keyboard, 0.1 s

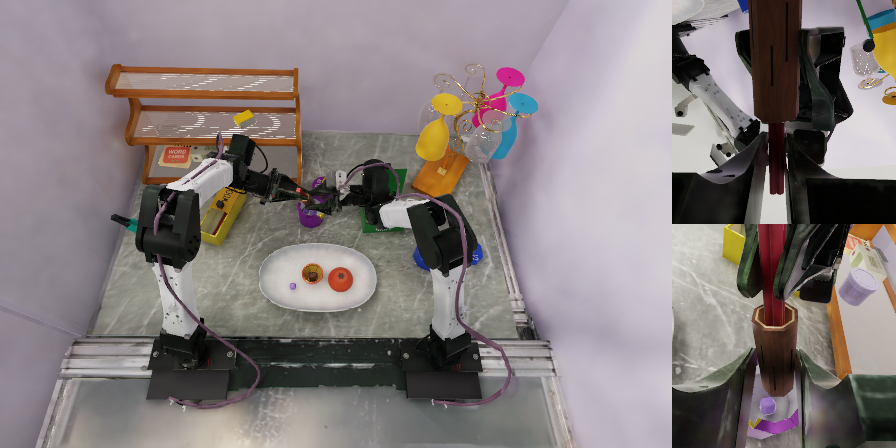R -31 857 547, -100 6 -2, -4 -32 95, 28. L -49 804 530, 92 39 -6, 20 -35 92, 11. Camera 976, 4 87 48, 100 -5 0

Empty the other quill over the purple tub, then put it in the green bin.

R> x28 L> x11
